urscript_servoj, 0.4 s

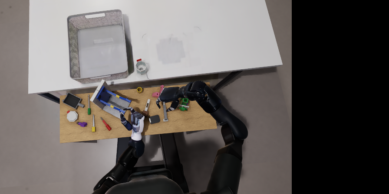R joints -42 -37 36 6 -8 -15 58, 365 -131 42, -68 43 -59, 59 81 -9, 31, tips -55 88 160, -59 139 172, -48 91 112, -66 101 104, -85 106 97. L joints -9 -2 -44 23 -134 6 -51, 376 64 82, 46 57 68, 78 -62 -1, 18, tips -5 98 162, -6 144 169, 13 109 112, 26 107 111, 47 108 113. Camera 208 -24 1061, 22 -3 -97, -16 -99 -1
servoj([-0.7309, -0.6477, 0.6255, 0.1114, -0.1386, -0.2694, 1.0158]) # right
rq_move(170) # right
set_thumb([-0.055, 0.088, 0.160]) # right
set_index([-0.059, 0.139, 0.172]) # right
set_middle([-0.048, 0.091, 0.112]) # right
set_ring([-0.066, 0.101, 0.104]) # right
set_little([-0.085, 0.106, 0.097]) # right
servoj([-0.1582, -0.0356, -0.7766, 0.4053, -2.3419, 0.1040, -0.8977]) # left
rq_move(206) # left
set_thumb([-0.005, 0.098, 0.162]) # left
set_index([-0.006, 0.144, 0.169]) # left
set_middle([0.013, 0.109, 0.112]) # left
set_ring([0.026, 0.107, 0.111]) # left
set_little([0.047, 0.108, 0.113]) # left

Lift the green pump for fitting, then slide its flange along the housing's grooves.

servoj([-0.8974, -0.6256, 0.8640, 0.0849, -0.2682, -0.2413, 1.0175]) # right
rq_move(160) # right
set_index([-0.059, 0.138, 0.172]) # right
rq_move(187) # left
